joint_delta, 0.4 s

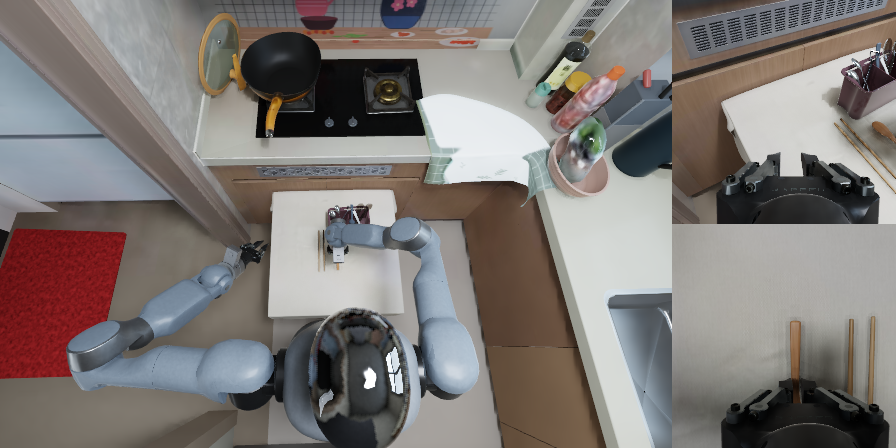R joints 11 88 -101 60 -17 18 -40, 431 4 19, 0 0 -100, 0 100 0, 9. L joints 8 -7 67 -108 -71 3 -4, 437 300 215, 62 -35 -71, -49 -87 0, 23. Camera 64 31 1416, 35 -2 -94, -3 -100 1

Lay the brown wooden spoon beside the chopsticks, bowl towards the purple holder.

R471485549489456511477491 L500500500500500500500501
